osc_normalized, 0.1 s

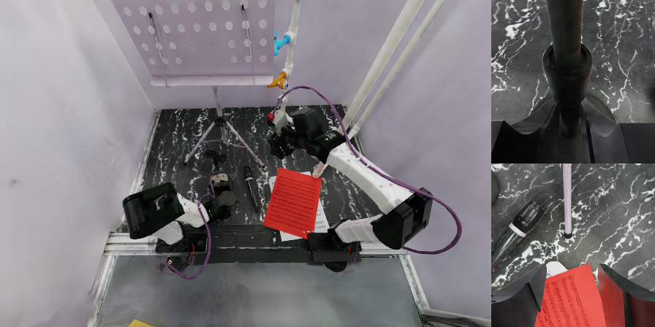R 320 -78 230, 51 58 -63, 79 -61 8, 50. L 257 157 81, 98 16 -13, 16 -99 -4, 16. Camera -121 27 853, 51 2 -86, 0 -100 -2

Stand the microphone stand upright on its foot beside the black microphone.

[0.000, 0.000, 0.000, 0.000, 0.000, 0.000, -0.16, 0.000, -0.001, -0.023, 0.000, 0.000, 0.000, 1.00]
